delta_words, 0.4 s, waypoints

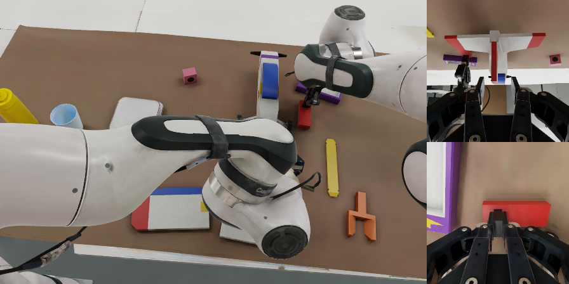R 320 813 611, 0 100 0, -17 0 -98, 13. L 153 674 370, 11 59 80, -99 -1 14, 41. Camera 856, 2 87 49, 100 -2 0

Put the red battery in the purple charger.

R right 6 up 45 away 12 ccw 7 close 13 L right 0 tipaway 0 close 1
